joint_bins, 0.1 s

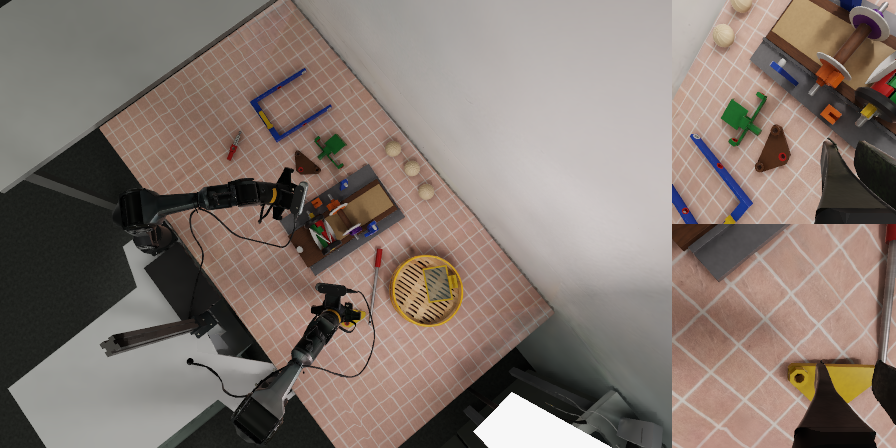R joints 14 89 -49 -5 36 -28, 322 -232 83, 33 2 -94, 68 -70 23, 36. L joints -28 103 -92 5 52 29, 422 91 200, 50 -18 -85, -77 -54 -34, 17. Camera 341 -178 1400, 9 11 -99, 78 -63 0

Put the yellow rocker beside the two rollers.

128 129 128 128 130 130 93 128 127 129 128 127 129 44
